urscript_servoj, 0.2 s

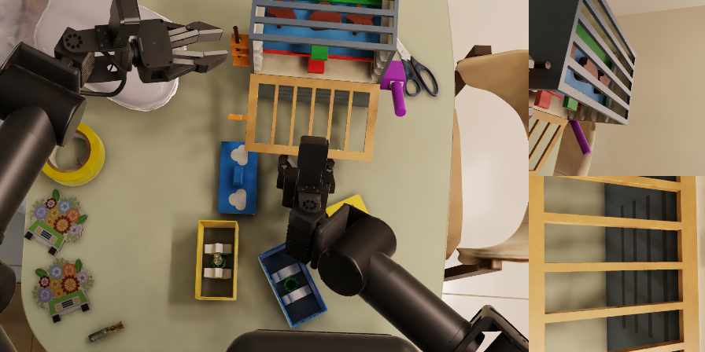R joints -15 -14 54 -87 -55 19 -57, 454 -16 51, 73 -2 -68, -4 -100 -1, 56. L joints -49 42 -60 -64 49 -5 -54, 571 145 265, 27 -92 -27, -96 -28 2, 30. Camera 163 45 1168, 22 1 -97, 5 -100 0
servoj([-0.2653, -0.2392, 0.9416, -1.5143, -0.9546, 0.3257, -0.9906]) # right
rq_move(122) # right
servoj([-0.8476, 0.7279, -1.0515, -1.1127, 0.8618, -0.0933, -0.9427]) # left
rq_move(182) # left

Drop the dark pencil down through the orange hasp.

servoj([-0.2836, -0.2477, 0.9622, -1.5074, -0.9666, 0.3147, -0.9951]) # right
rq_move(121) # right
servoj([-0.9314, 0.5667, -1.0475, -0.7669, 0.8267, -0.2225, -1.1734]) # left
